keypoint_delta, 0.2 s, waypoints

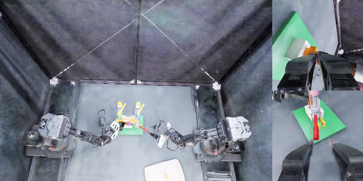R 117 1168 280, -78 49 39, 46 2 89, 27. L -39 1183 333, 57 47 67, 30 -88 36, 0. Camera 1256, 2 90 42, 100 -3 0

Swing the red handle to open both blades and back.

R480507501498501494502503502 L496506499500504498500504498
